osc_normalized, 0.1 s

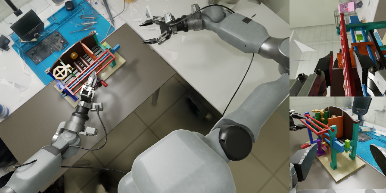R 530 -234 214, 40 90 -17, 91 -40 0, 80. L 494 24 182, 67 -74 0, 2 1 -100, 30. Camera 98 34 1074, 22 -14 -96, -55 -84 0

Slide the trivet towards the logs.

[0.000, 0.000, 0.000, 0.000, 0.000, 0.000, -0.60, -0.020, 0.017, 0.002, 0.000, 0.000, 0.000, 0.38]
